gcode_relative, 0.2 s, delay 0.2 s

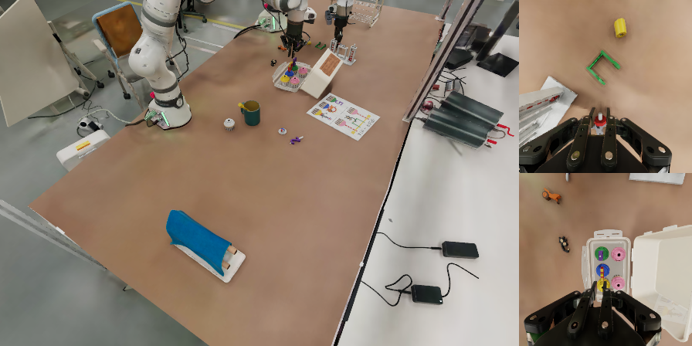R 349 15 145, -4 -2 -100, 100 1 -4, 17. L 451 452 20, 0 0 -100, -47 88 0, 26. Camera 861 -1148 858, -32 50 -81, 86 50 -3

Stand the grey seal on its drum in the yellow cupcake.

T1 G91 G1 X0.0 Y0.0 Z0.0 A0.0 B0.0 C0.0 S17.5
T2 G91 G1 X0.0 Y0.0 Z0.0 A0.0 B0.0 C0.0 S25.0
